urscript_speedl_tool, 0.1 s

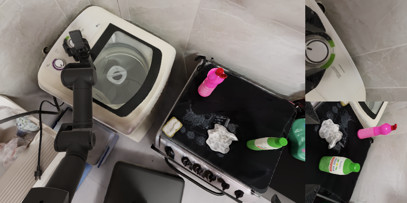R 452 653 -111, -6 57 82, 100 -1 8, 108. L -415 824 568, -50 41 76, 87 22 45, 73. Camera 899, 0 96 28, 100 0 0

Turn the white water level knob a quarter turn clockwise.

speedl(in_tool([0.000, 0.000, 0.000, 0.00, 0.00, 0.00]), a=5) # right
rq_move(0) # right
speedl(in_tool([-0.040, -0.151, -0.061, 0.39, -0.40, -0.54]), a=5) # left
rq_move(80) # left
